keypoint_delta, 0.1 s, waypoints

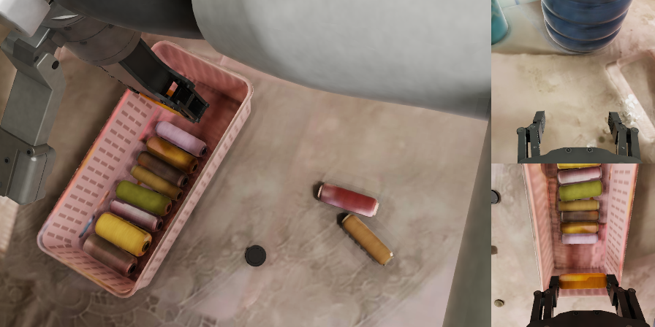R -195 593 208, 0 100 0, -86 0 50, 55. L -587 452 197, 45 60 67, 84 -1 -55, 72. Camera 692, -19 95 23, 98 20 0

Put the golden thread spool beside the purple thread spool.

R500500500495500503505500497 L500500500504500498496500502
